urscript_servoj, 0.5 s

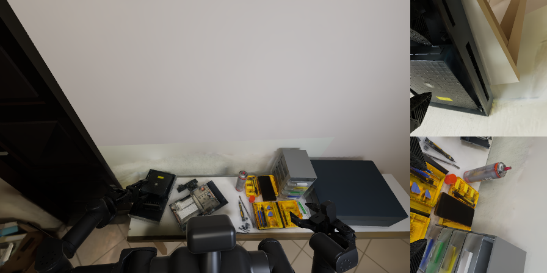R joints 23 -24 -71 -151 5 75 96, 267 -446 205, 76 30 -58, 37 -93 -1, 95. L joints 5 86 -10 -105 179 16 30, 477 325 54, 52 -48 -70, 71 -21 67, 70. Camera -99 23 1156, 67 -4 -74, -5 -100 0
servoj([0.3946, -0.4183, -1.2365, -2.6378, 0.0936, 1.3123, 1.6770]) # right
rq_move(0) # right
servoj([0.0885, 1.5064, -0.1831, -1.8371, 3.1320, 0.2715, 0.5311]) # left
rq_move(67) # left

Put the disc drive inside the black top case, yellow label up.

servoj([0.0167, 1.2876, -0.1051, -1.8311, 3.0432, 0.2070, 0.8607]) # left
rq_move(39) # left
